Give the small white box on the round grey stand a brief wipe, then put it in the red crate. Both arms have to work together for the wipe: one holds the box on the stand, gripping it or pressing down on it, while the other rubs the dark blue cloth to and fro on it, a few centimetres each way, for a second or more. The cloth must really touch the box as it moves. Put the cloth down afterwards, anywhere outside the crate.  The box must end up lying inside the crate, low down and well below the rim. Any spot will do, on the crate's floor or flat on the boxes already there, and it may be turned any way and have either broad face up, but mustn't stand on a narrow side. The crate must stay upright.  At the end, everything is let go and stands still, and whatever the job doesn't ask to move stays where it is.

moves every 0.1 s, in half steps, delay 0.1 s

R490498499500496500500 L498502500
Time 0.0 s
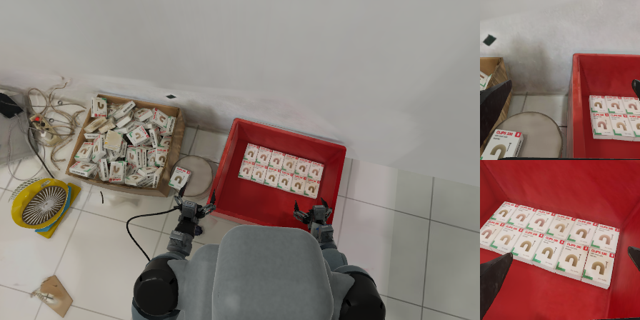C572 R566802310496558582600497507102e583729163 L463766316524527593597498476102e429713163

R479498496500490500500 L498504500
R453496491498478498500 L494510503498498500500e453496515
R434494487498470498500 L492512503496496500500e442496520
R424490488498466498500 L496518502494498501500
R426490488498464498500 L492522503494496499500
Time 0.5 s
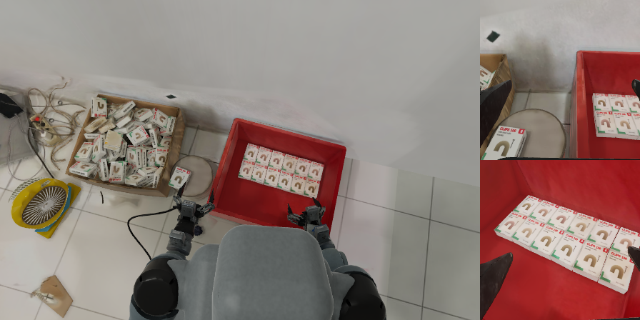C572 R553801307480559578596496527102e589728165 L462769316522530593598497478102e423713165

R449490495498476500500 L492516503
R451492493498478498500 L488522503494496501500e475506515
R435492491498470498500 L483528506492494501500e472508517
R449492493500476500500 L490520505494496501500
R451492495500476500500 L488524503494494501500
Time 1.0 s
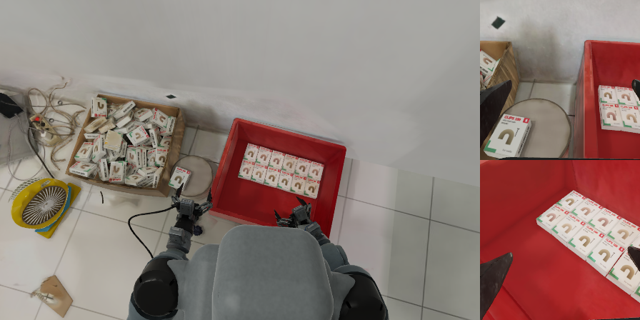C572 R539799305463561570587496549102e599728171 L458774318518534592598497482102e420715167

R434492489498470498500 L485532506492494499500
R451492495500478498500 L486526505492496499500e487510511
R447490495500478500500 L485524506492494501500e485512514
R436494489498470498500 L483530506492492501500
R451492493498476498500 L490524505494496501500
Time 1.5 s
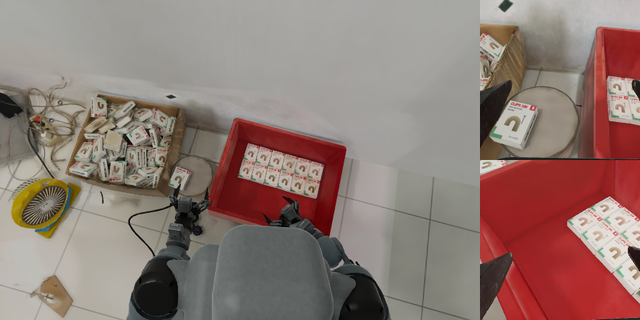C572 R525798302449563559573497568102e605732180 L454780319513540591599496488102e420718169

R451490495500476498500 L486526505494496501500
R437492491498470498500 L483530506492492501500
R449492493500478500500 L484526504494494501500
R451494493500478500500 L486524505494494499500e489512513
R438498484498470498500e515528567 L481532506490494499500e490516517
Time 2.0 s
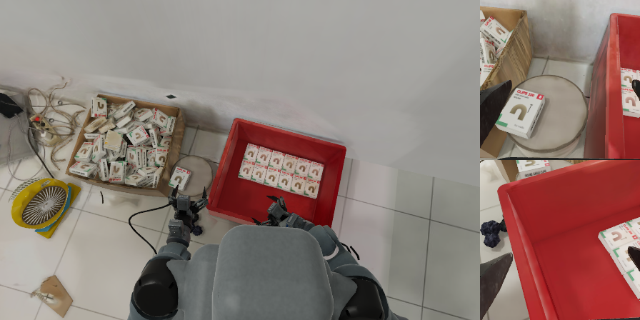C572 R512797299438564545557498582102e610738192 L451787320508546589600495494102e421722171

R451496493500476498500 L488524505492496501500
R452502487500478498494 L486520505494494501500
R443510474498476498494 L485526506494494501500
R441510474498476500495 L485526506494494501500e493514513
R446516465498480500487 L484526504494494501500e493514515
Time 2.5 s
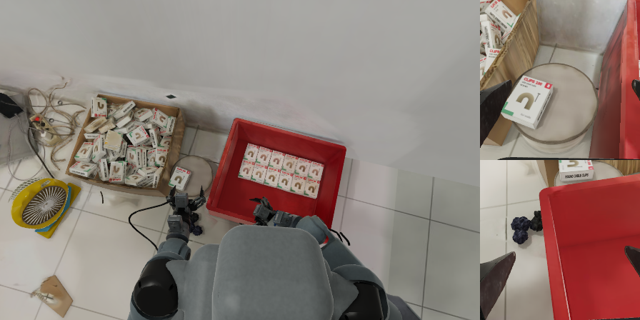C572 R499797295431565531540498592097e611743203 L447792322504551586600495498102e420726174

R449526459500484498488 L488526505492496501500
R447528451498484500492 L486528505492494501500
R467516469498490500500 L490514505
R473522473500494500487 L492518503496496498500
R466532463502494500487 L488524503494496499500
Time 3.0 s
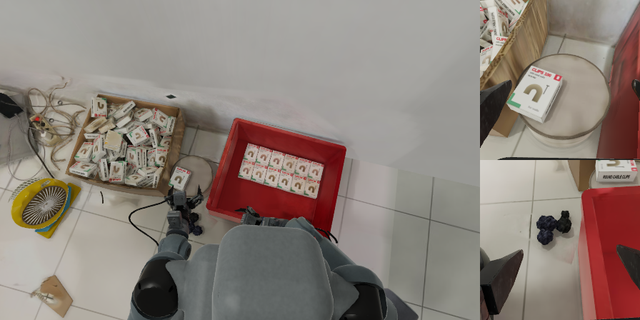C572 R488802286428566522528498596082e607747207 L444798323500555583600495503102e420729177

R456542448498492500490 L482526504492494501500e494514517
R472528465498494500500 L486516503496496500500e489508513
R472534479498496500492e471514491 L492516505496498500500
R464548482500496498492e461522492 L490524503494496501500
R455558473498496498495 L486526505492494501500
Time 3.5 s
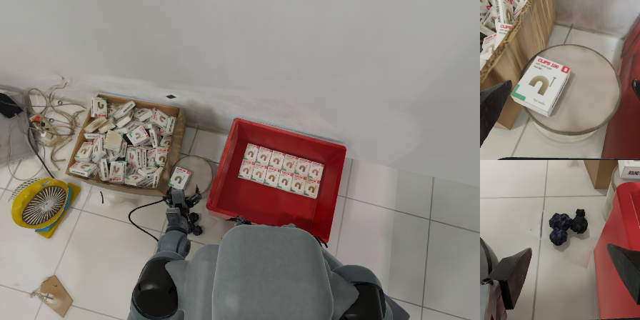C572 R478811278427566519523498597067e602750206 L441803324497559580600496507102e420732179

R474538483 L492518503494496501500
R476540497 L490516505496496500500
R469552509 L486522503494494501500
R460566504498500496500 L484528504494494501500e494514517
R478546502 L490516503e487506513
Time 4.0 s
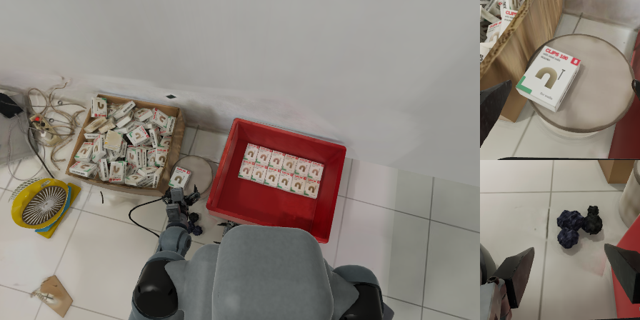C572 R470824277428567517522498598066e593755207 L438808325493564577599497512102e421736182

R477542506 L492518503496496500500
R471554511 L488522505494494499500
R465560510500500498500 L486524505492494499500
R481546506 L488516503494496501500
R483536506 L492512503e485504514
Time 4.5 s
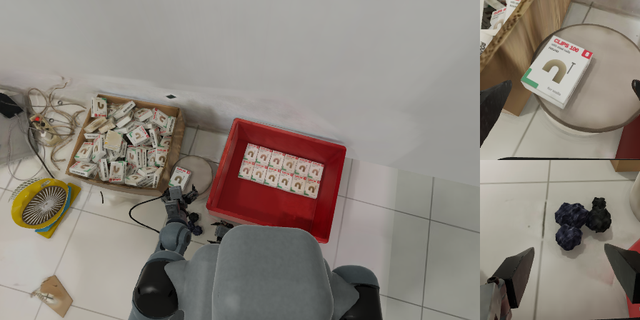C572 R463835279429568517522499598066e585759211 L435813326490567573599498515102e421739185

R483534508500502498500 L492514503496498500500e483502514
R483532506 L492514503
R486526503 L496510502498498500500
R490522505500500498500 L496510500
R490518503 L498508500498498500500
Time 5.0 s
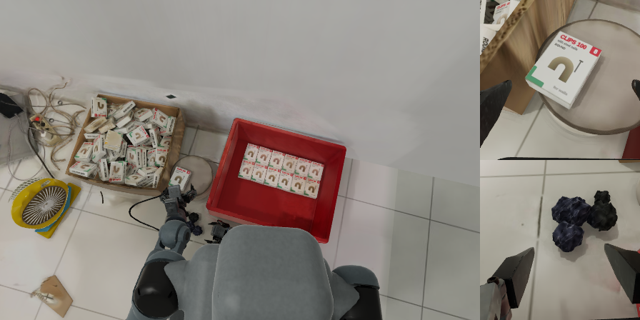C572 R460842280429569517523499597066e580761213 L433815326489568572599498517102e419740187

R490514503e500504524 L498508500e487500509
R492514503e505504526 L498508500498498498500e485500512
R494516503 L496506502
R494516503 L498506500
R494508503 L498504500
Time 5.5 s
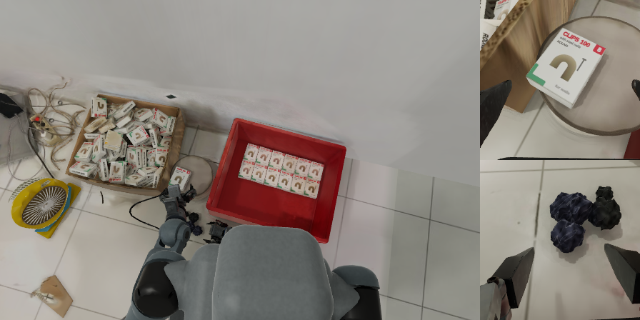C572 R458845280430569517523499597066e579762217 L433816326488569571598498518102e418740189

R498502502
hold
hold
R496502502 L498510504
R492506503 L497518508498502500500
R486514503 L494536517498506500495
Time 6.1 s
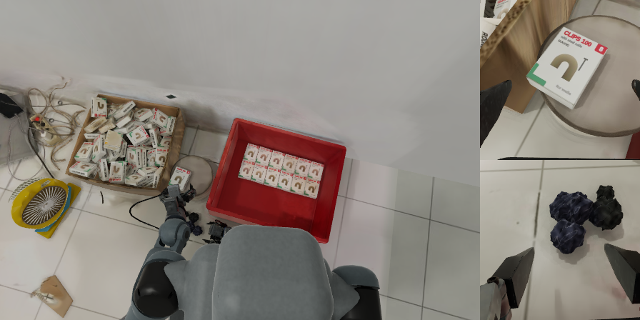C572 R457846281430569517523499597066e578762218 L432818327489570571598498518102e417741190

R480520504 L488550523500510500495
R476526504e485506528 L486554522500508502494
R476528504e485506534 L486550520498506502500
R478528502 L494540523
R478526502 L492532523
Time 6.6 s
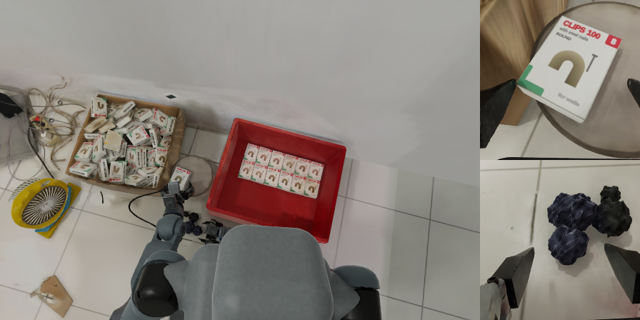C572 R452851282430569518523498597066e574764222 L430829333493570571599498512095e414744197

R478524502 L498524516
R482522504 L499516510
R484520504e491502529 L506508497500512500493
R486518503e495502533 L511504487500522500493
R492512503 L501504486498516502495
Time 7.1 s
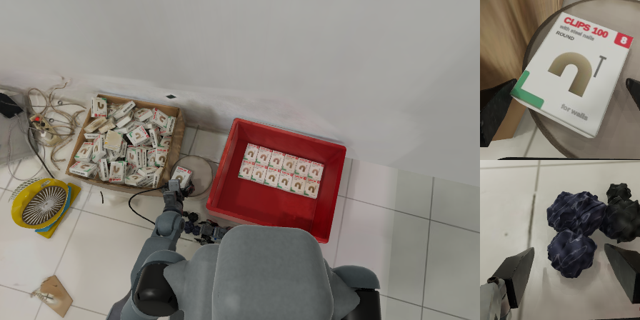C572 R447856283430569518523499597066e569765226 L431832335499569572600498504090e412744200

R494508501 L503504488498514502492
R492506503 L508502485500520500493
R492504503 L503502486500518500495
R496504500e504500522 L502504484498518500492
R498502500e509500525 L505502485500520500493
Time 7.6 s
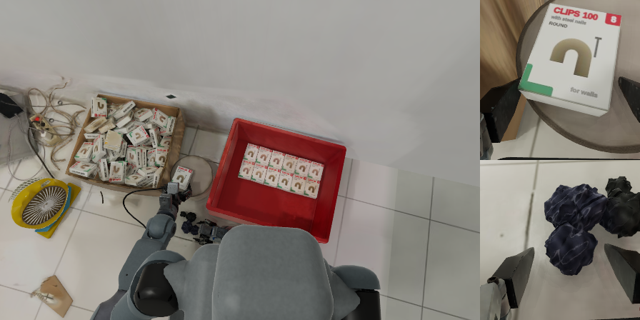C572 R445857283429569518523499597066e568765229 L432832332510570571599498488081e403738201

R502504502 L503504486500516502495
R502504502500500498460 L501506490498508502460
R500504500500500498460 L501504494498502500460
R500500500500500498460 L502502496500500500460
R498500500500500500463 L502502496500500500460
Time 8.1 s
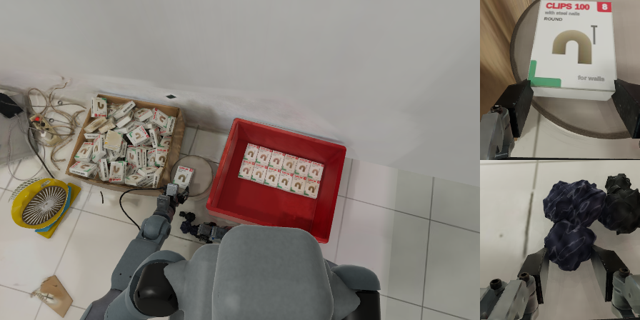C572 R445858283430569517523499597036e569765232 L432832331514570570598499481063e399735202

R500500502500500500466 L500502496500500500460
R500500502500500500466 L500502496498500500460
R500500502500500500466 L500502498
L500502498
L500502498
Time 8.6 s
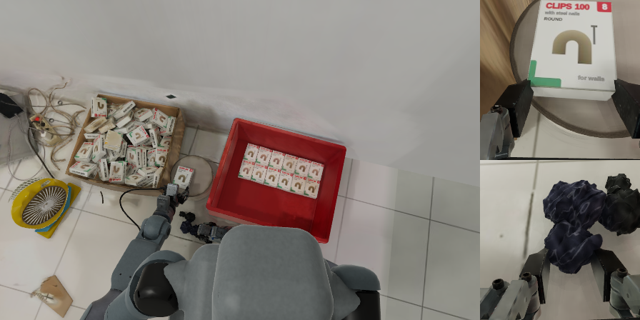C572 R445858283430569517523499597035e569765232 L432832331514570570598499481063e399735202

L500502498
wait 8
R504490500 L502498498
R508482497 L502492498
R518458496 L510492501502506500490
R523440492 L517492506502510500490
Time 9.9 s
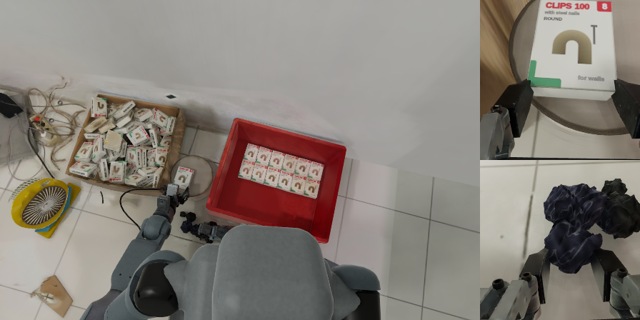C572 R447854283431570517523499597035e573764231 L433832330515570569598499480063e399735202

R522426496502498502490e556488496 L521494508502512500490
R516420496e553488503 L521494510502512500490
R514430501502496504490 L517494508502508500490
R510428503503496506490 L513494511502506500490
R514428503502496504490 L515494508502508500490
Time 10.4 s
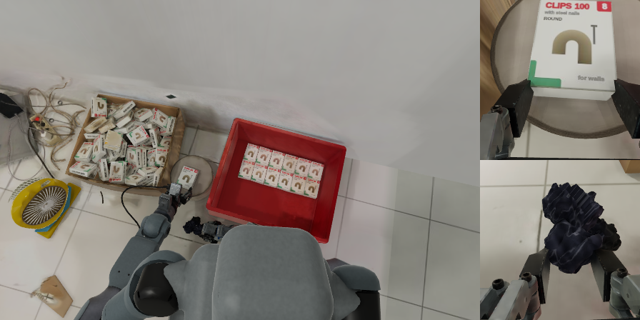C572 R453838282429569516521499598035e584762231 L437832331521571568596498472063e397734204

R513424505501496506490 L515494508502508500490
R511420507501496506490 L513494509502508500490
R515422508502496504490 L513496509504506500490
R513422507503496506490 L509496509504506500490
R515422505503496506490 L511498505
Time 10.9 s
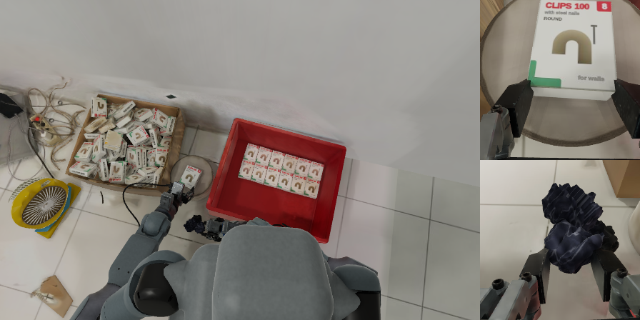C572 R456820282426566513517499599035e592759231 L440832331525570567594498467063e396734206

R515428505502496504490 L507498507
R511436505 L505500506
R509450505502498504490 L504500504502502500490
R506460503 L504502502
R508468503500498502490
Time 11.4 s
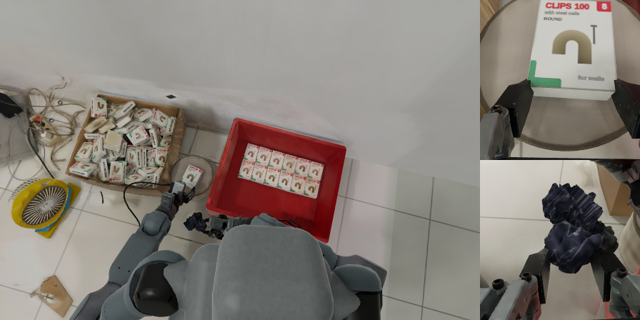C572 R459807283424564512515498599035e597757233 L441832332526570567594499465063e395735207

R506472501
R506480503
R504482502502498502490 L502502500
R504482502
R504484504 L500504498
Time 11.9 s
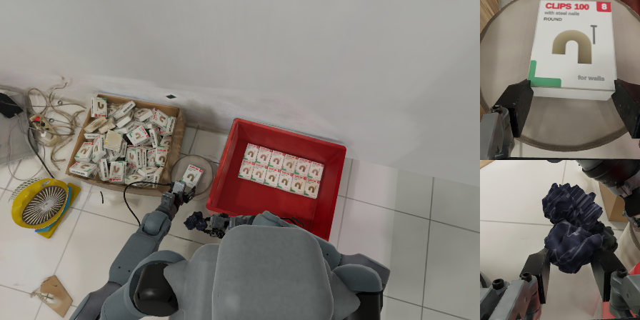C572 R460801283423563511513498599035e599756234 L441832332526569567594499465063e395735207

R504484502
R504488502
R504492502
R502496502
hold
